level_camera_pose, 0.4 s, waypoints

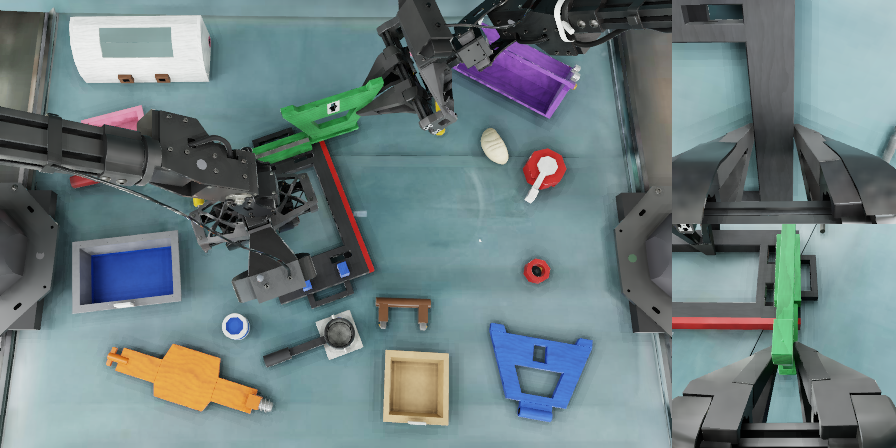R 39 711 355, -81 51 -31, -36 0 93, 8. L -96 768 202, 0 100 0, -94 0 -35, 26. Camera 783, 0 97 26, 100 0 0
R510678339419551469464500593008 L476692300500600500406500465026

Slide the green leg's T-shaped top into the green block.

R510679338420551468464501593000 L476692300500600501406500465000
